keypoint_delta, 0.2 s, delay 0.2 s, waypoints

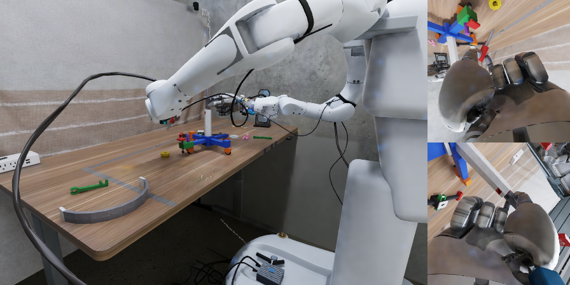R -27 120 1069, -86 29 -42, 43 -2 -90, 14, tips -46 -150 231, -44 -171 231, -20 -142 134, 1 -143 131, 21 -149 123. L -155 151 906, 8 81 59, -69 -38 62, 11, tips -61 155 216, -61 175 217, -32 149 122, -11 151 120, 9 157 112. Camera 329, 0 27 96, 100 0 0

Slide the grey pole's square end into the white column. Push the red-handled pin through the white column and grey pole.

R500501501506499485494499511i500500500 L491529507557410556552383583t500500500i500500500
